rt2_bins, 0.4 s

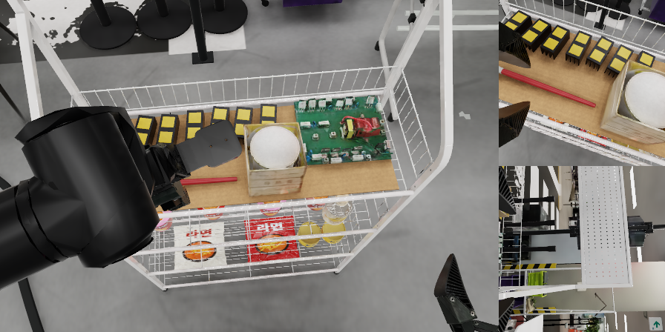R 345 -241 278, 99 15 6, 15 -99 -5, 94. L 519 162 149, 40 -6 -91, -87 -32 -37, 42. Camera 235 62 775, 42 -4 -91, -9 -100 0

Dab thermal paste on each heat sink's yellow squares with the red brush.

0 128 128 128 128 128 128 0 146 130 78 161 181 92 173
